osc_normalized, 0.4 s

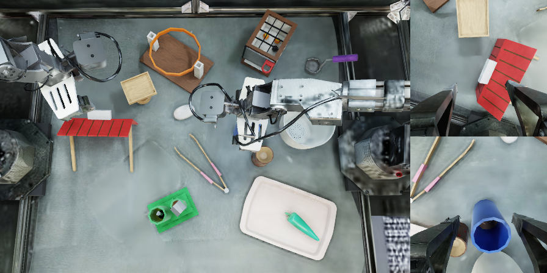R 63 -101 116, 2 23 -97, 99 -11 0, 64. L 119 238 181, 10 -24 -97, -92 -38 0, 65. Camera -122 -7 845, 21 -2 -98, -1 -100 2

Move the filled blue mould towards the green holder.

[-0.013, -0.123, -0.001, 0.000, 0.000, 0.000, -1.00, 0.000, 0.000, 0.000, 0.000, 0.000, 0.000, -1.00]
